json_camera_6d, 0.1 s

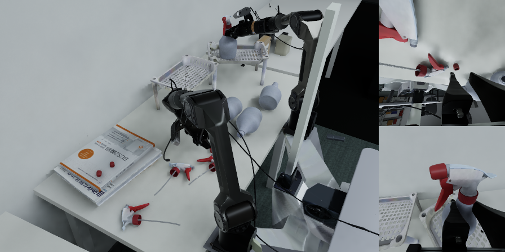R 182 -434 1515, -70 -8 71, 64 -49 58, 35. L 63 57 1192, 49 66 57, -1 -65 76, 34. Camera 834, 0 -79 -62
{"right": {"position": [0.182, -0.434, 1.515], "rotation": [-0.302, -0.866, -0.398, 0.644, -0.493, 0.585], "gripper": 0.035}, "left": {"position": [0.063, 0.057, 1.192], "rotation": [-0.869, 0.377, 0.319, -0.006, -0.654, 0.757], "gripper": 0.034}}

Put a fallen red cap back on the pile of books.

{"right": {"position": [0.174, -0.433, 1.509], "rotation": [-0.258, -0.857, -0.447, 0.618, -0.502, 0.605], "gripper": 0.000}, "left": {"position": [0.063, 0.057, 1.192], "rotation": [-0.869, 0.378, 0.320, -0.006, -0.654, 0.756], "gripper": 0.034}}
